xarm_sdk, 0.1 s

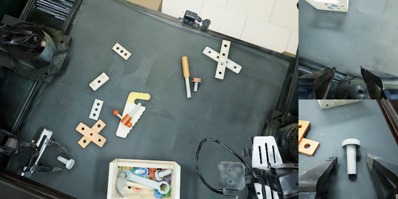R 320 -235 15, 4 88 -47, 100 -4 1, 48. L 132 266 209, 3 -8 -100, -93 -38 1, 47. Camera 153 18 779, -17 -7 -98, -35 94 0
right.set_servo_cartesian([319.9, -234.7, 14.9, 178.6, -62.0, 88.8])
right.set_gripper_position(675)
left.set_servo_cartesian([131.6, 266.0, 208.5, 179.6, -4.9, -67.7])
left.set_gripper_position(656)

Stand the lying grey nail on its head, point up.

right.set_servo_cartesian([319.5, -235.0, 12.8, 178.6, -62.0, 88.4])
right.set_gripper_position(593)
left.set_servo_cartesian([131.8, 266.2, 208.3, 179.5, -4.8, -67.7])
left.set_gripper_position(667)
